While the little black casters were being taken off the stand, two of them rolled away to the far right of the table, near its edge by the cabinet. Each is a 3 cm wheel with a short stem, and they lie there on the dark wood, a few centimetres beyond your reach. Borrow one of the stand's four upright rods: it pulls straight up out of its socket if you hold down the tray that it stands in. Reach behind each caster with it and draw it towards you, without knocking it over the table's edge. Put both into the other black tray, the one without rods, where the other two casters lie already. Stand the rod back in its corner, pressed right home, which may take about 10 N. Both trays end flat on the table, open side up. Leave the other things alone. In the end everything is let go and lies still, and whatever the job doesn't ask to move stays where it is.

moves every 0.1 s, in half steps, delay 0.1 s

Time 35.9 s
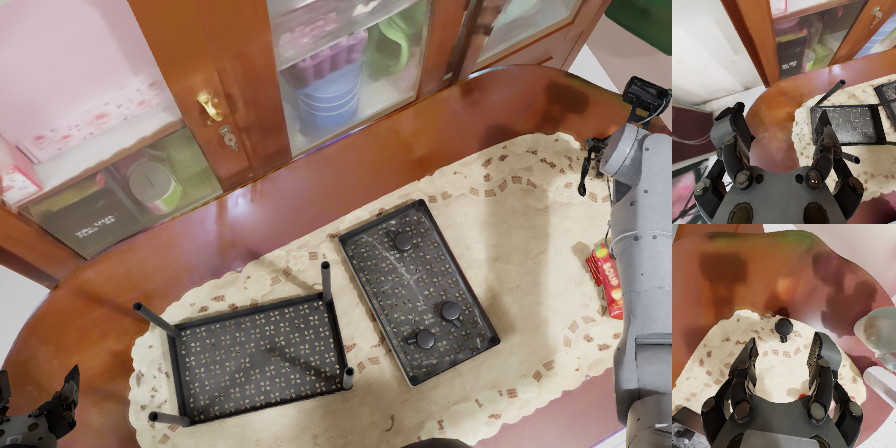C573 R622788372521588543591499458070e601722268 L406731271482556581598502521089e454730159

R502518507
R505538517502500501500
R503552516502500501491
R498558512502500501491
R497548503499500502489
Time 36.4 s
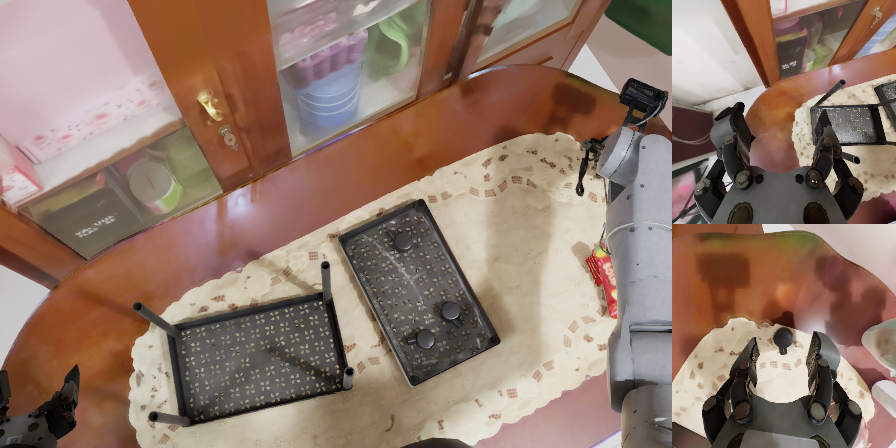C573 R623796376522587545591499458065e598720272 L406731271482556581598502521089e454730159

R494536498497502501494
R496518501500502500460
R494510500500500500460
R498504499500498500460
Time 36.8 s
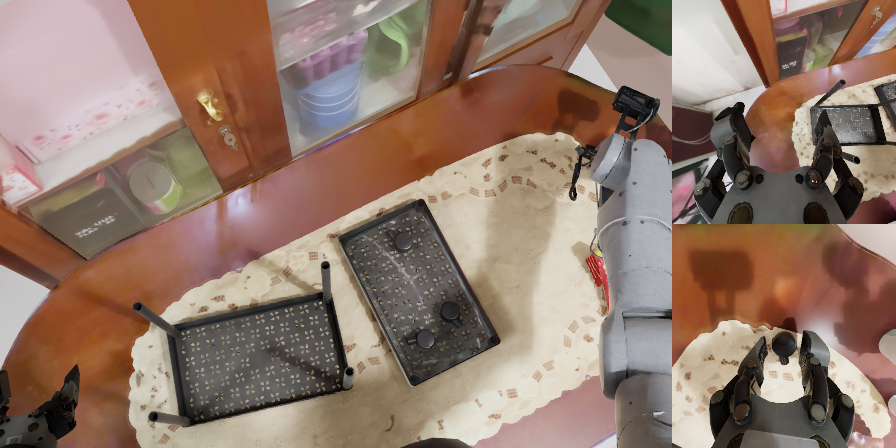C573 R623802376522587545590499457039e596718276 L406731271482556581598502521089e454730159

R498504499499498502468
R499504497498500499468
R499504496498502499468
R499504496
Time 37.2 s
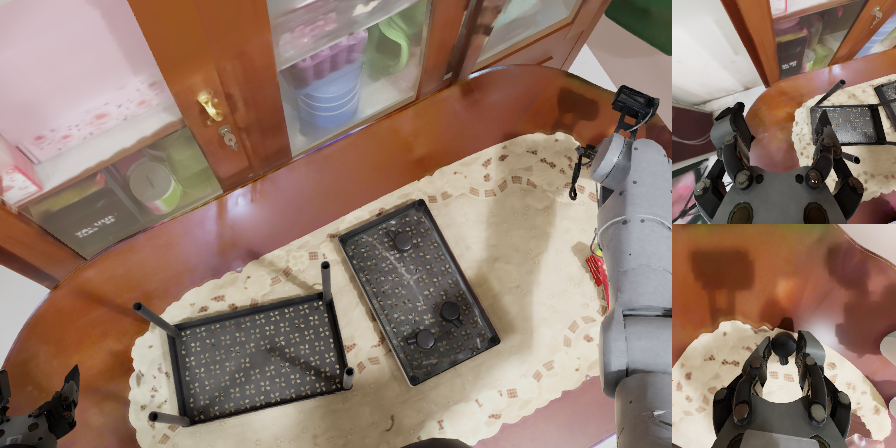C573 R623802376521587545591500458033e596717276 L406731271482556581598502521089e454730159

R499504497
R499504497
R499504497
R499504496
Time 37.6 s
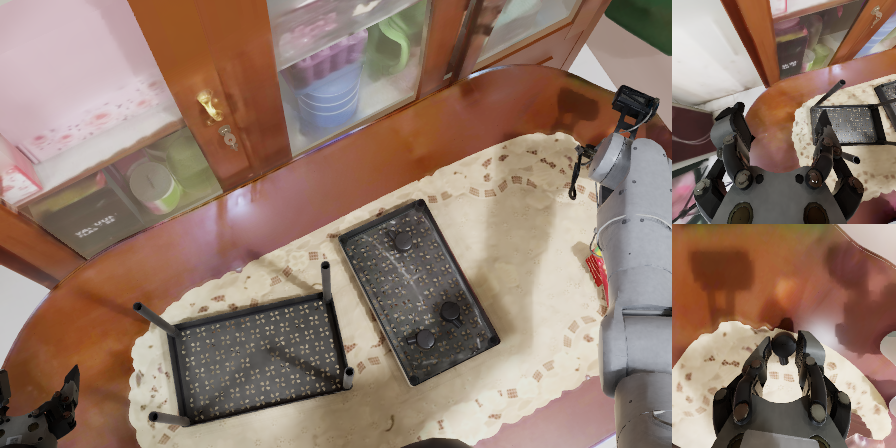C573 R623802376522587545590499457033e596717276 L406731271482556581598502521089e454730159

R499504496
R496482494
R493462491
R479438488502496501490
R468428478500494500490
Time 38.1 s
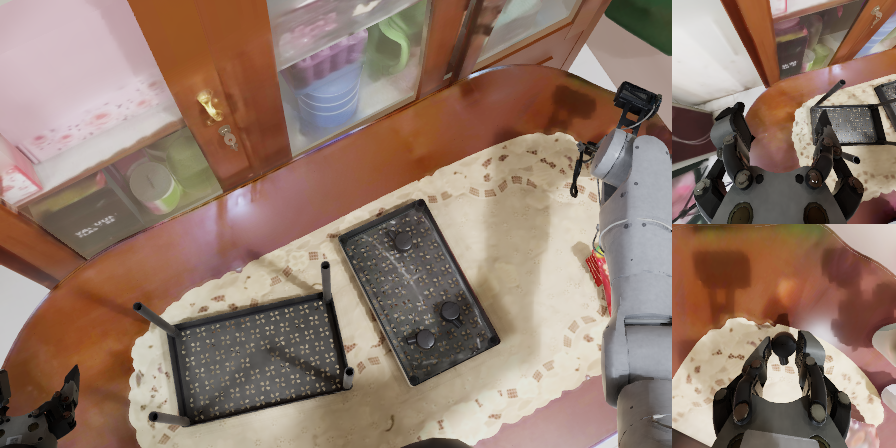C573 R621796375521587544591500458033e597720272 L406731271482556581598502521089e454730159

R440444461501486498490
R417464447503480499490
R394492428500476500490
R386502422498472499490
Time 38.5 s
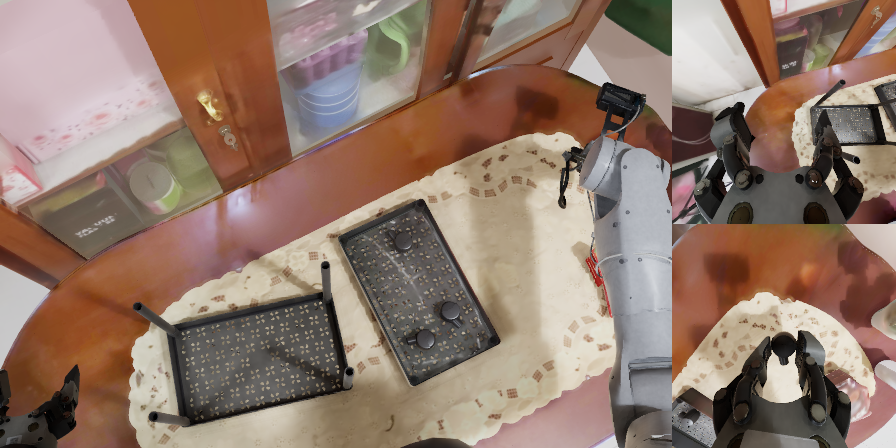C573 R608785367516587547594500467033e600726260 L406731271482556581598502521089e454730159

R378506420498472499490
R380504420500472500490
R378504420500472500490
R381506418498472499490
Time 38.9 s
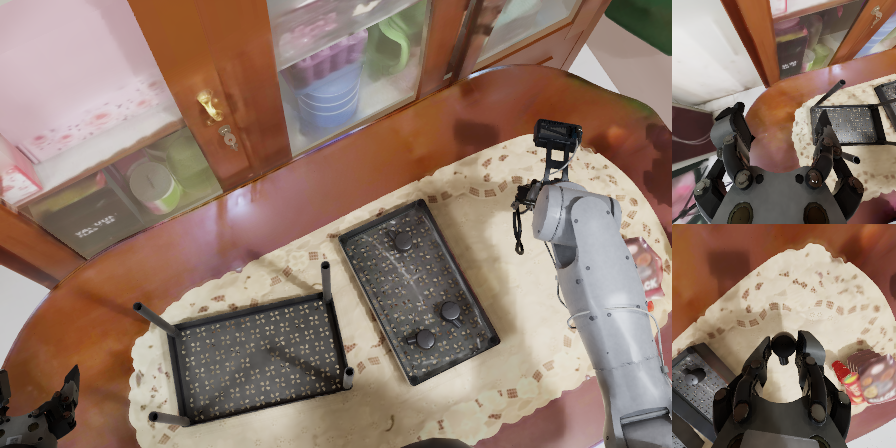C573 R586785354508587549599500484033e600731248 L406731271482556581598502521089e454730159

R378504420498472499490
R380502420500472500490
R380504420499472502490
R380506420497472501490
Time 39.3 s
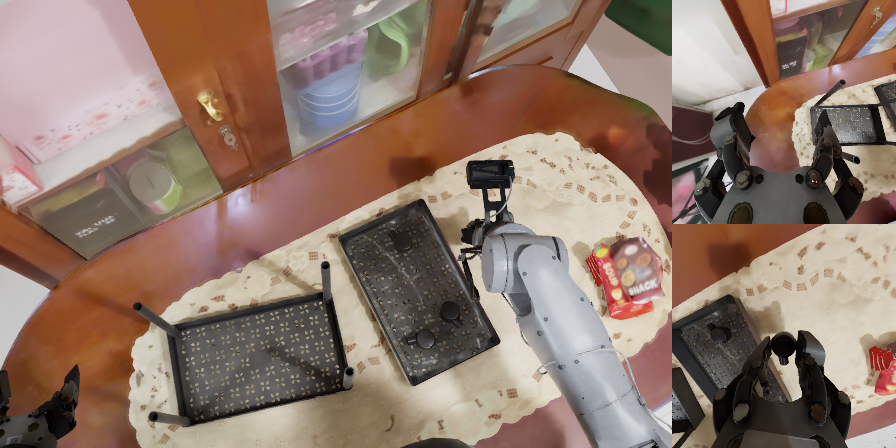C573 R559785337498587550600499507033e598734238 L406731271482556581598502521089e454730159

R393514427497478501490
R402522435499484502490
R430526451499492502490
R451528465
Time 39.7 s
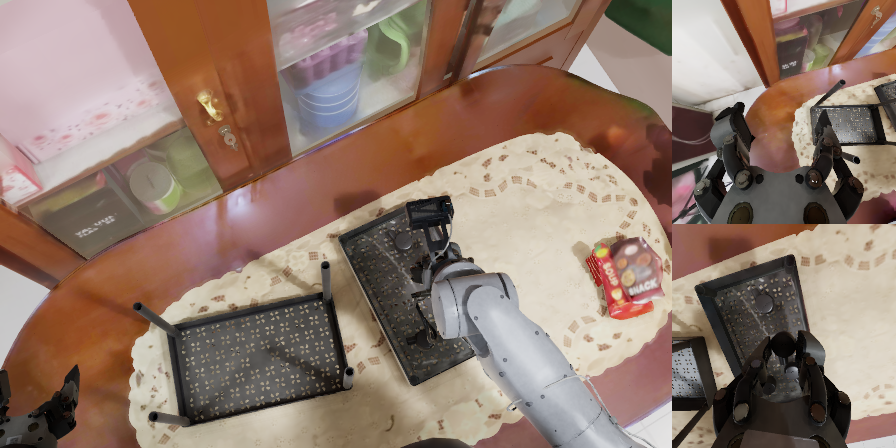C573 R539788324490587549598499521033e595735233 L406731271482556581598502521089e454730159

R478518484
R493508491
hold
hold
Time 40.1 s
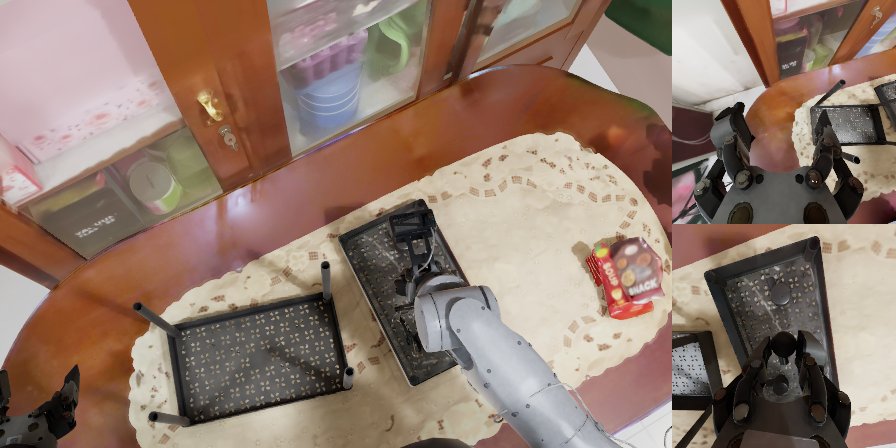C573 R534791321489587548598500522033e592736232 L406731271482556581598502521089e454730159

R500516500
R503530499
R502542494
R501546496
R501536496
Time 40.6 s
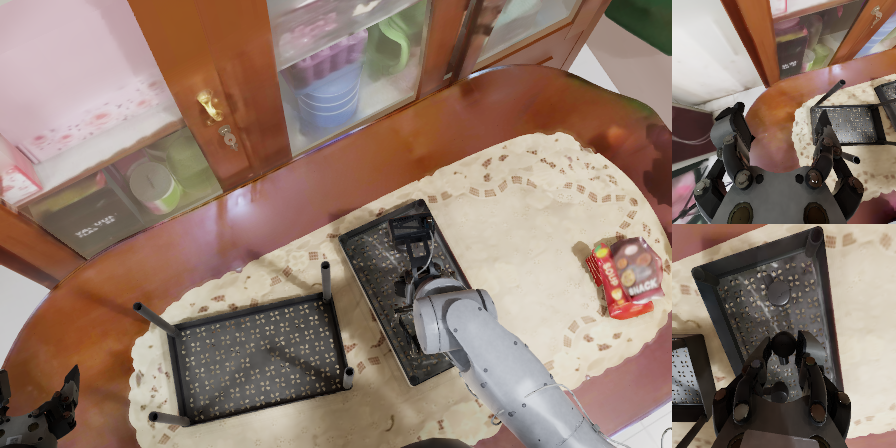C573 R535796321490587549598500521033e592736231 L406731271482556581598502521089e454730159

R501524496
R499512497500498500516
R499508497500498500516
R499504497500500500514
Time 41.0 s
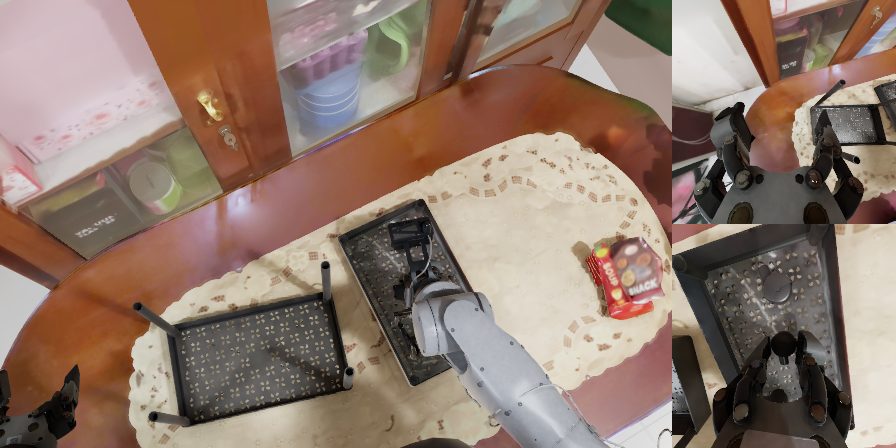C573 R535800321489587549598500522040e591736230 L406731271482556581598502521089e454730159

R499504497
hold
hold
hold
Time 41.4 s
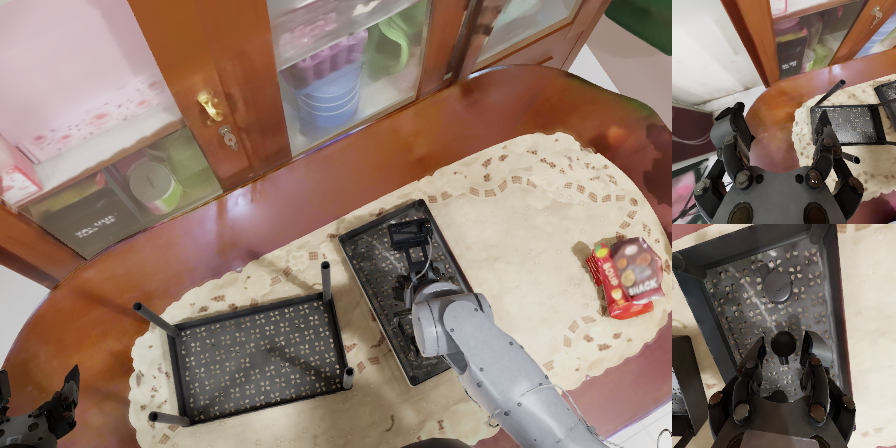C573 R535801321489587548598500522048e591736230 L406731271482556581598502521089e454730159

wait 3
R500482500
R500462500
R501430503500500500508
R502408501500500500508
R498390506504498499526
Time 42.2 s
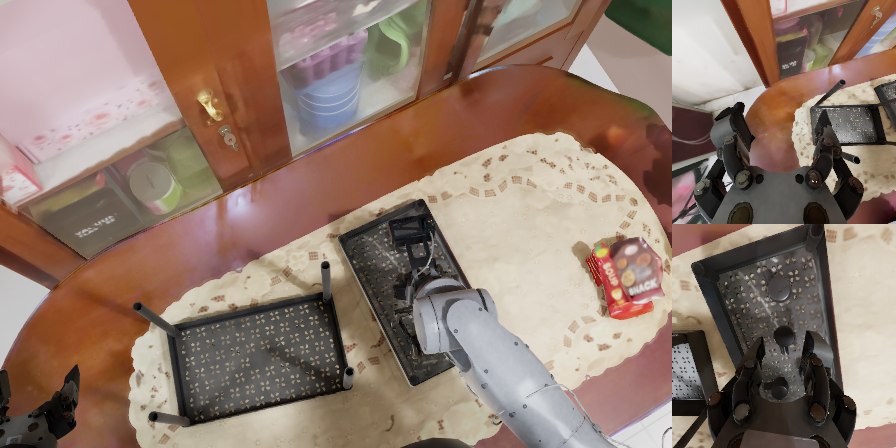C573 R535792320490588547598500521053e592736232 L406731271482556581598502521089e454730159

R497382508504498499523
R497402508504500501526
R497424508504500501515
R501462504502500501508
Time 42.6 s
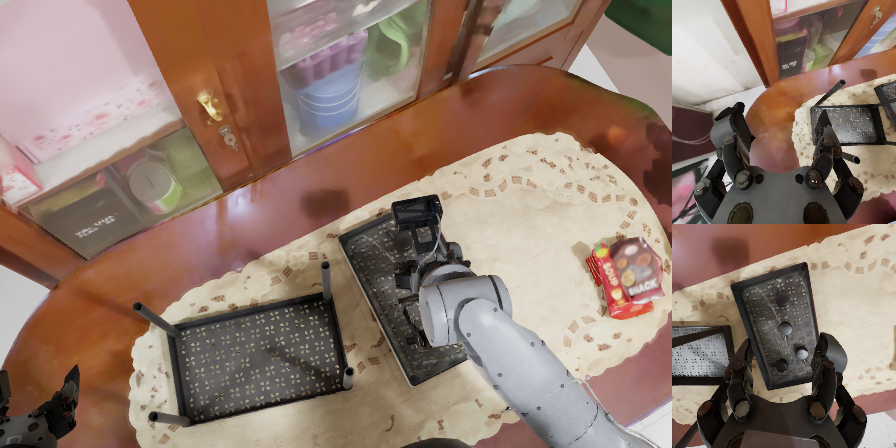C573 R535772320490587548598499521085e594735236 L406731271482556581598502521089e454730159

R500484506
R502496501
hold
hold
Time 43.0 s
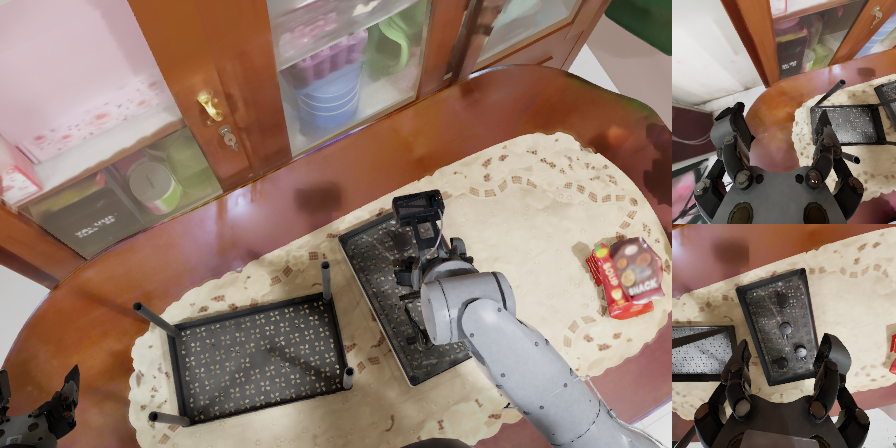C573 R534769321490587549598499521090e594735238 L406731271482556581598502521089e454730159

hold
hold
hold
hold
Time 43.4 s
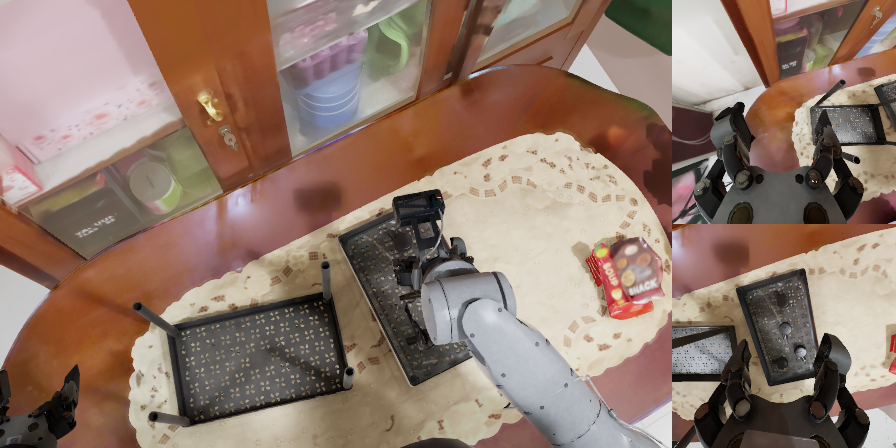C573 R534768321490587549598499521090e594735238 L406731271482556581598502521089e454730159

hold
hold
hold
hold
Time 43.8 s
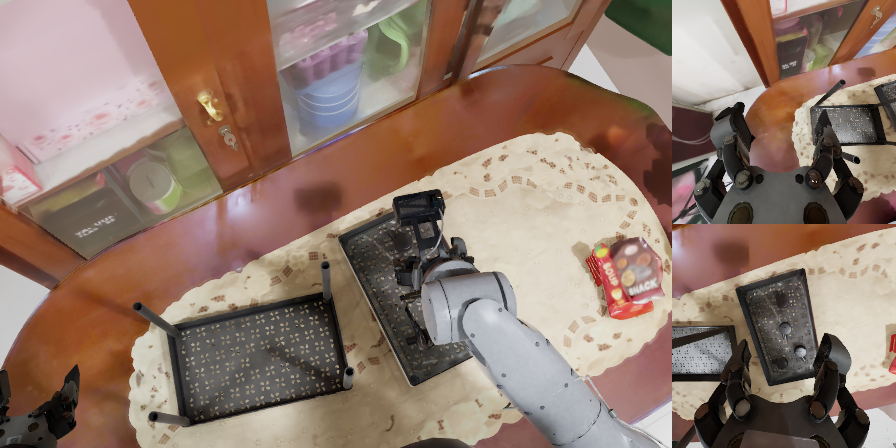C573 R535768321490587549598499521090e594735238 L406731271482556581598502521089e454730159

hold
hold
hold
hold
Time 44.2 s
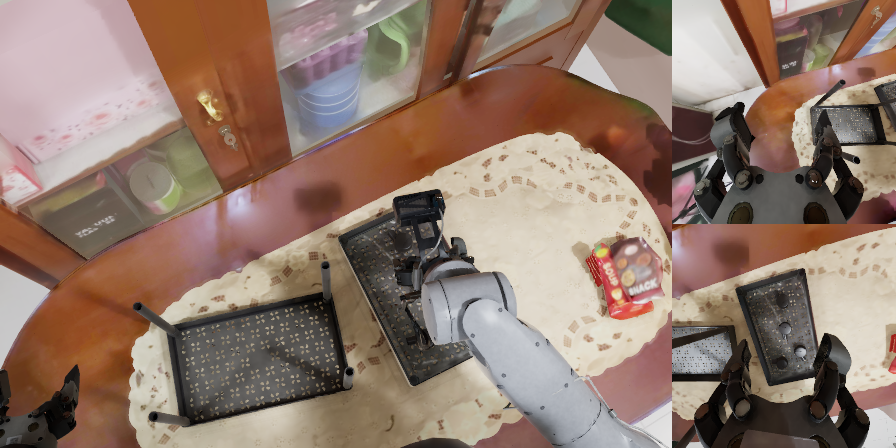C573 R535768321490587549598499521090e594735238 L406731271482556581598502521089e454730159

done
